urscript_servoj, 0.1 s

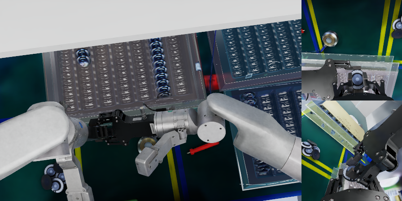R joints 24 31 -61 -99 -12 -17 25, 305 151 163, 6 97 -23, 67 13 73, 40. L joints -106 60 119 -128 14 -21 -60, 292 160 179, 8 -16 -98, -2 99 -16, 22. Camera 170 49 1021, 22 -3 -98, -12 -99 0
servoj([0.4243, 0.5387, -1.0679, -1.7233, -0.2181, -0.3047, 0.4406]) # right
rq_move(112) # right
servoj([-1.8552, 1.0418, 2.0797, -2.2368, 0.2460, -0.3623, -1.0526]) # left
rq_move(177) # left

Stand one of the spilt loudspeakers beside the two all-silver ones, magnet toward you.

rq_move(144) # right
rq_move(208) # left
